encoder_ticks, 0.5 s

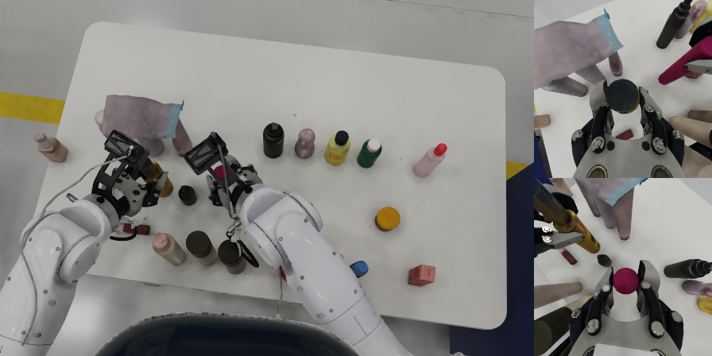R joints -52 -90 51 -83 -74 -3 53, 499 93 149, 55 51 -67, 68 -73 0, 37. L joints 74 -60 -79 -100 60 -15 -39, 501 217 141, 72 -39 -57, -49 -87 -1, 43. Camera 207 -14 1067, 30 2 -95, 6 -100 0
1457,1023,2623,1101,1201,2017,2653,37,2894,1362,1151,907,2732,1882,1600,43

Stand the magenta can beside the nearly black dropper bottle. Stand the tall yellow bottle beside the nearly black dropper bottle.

1486,983,2596,1209,1204,1975,2591,0,2905,1371,1165,987,2747,1827,1679,0
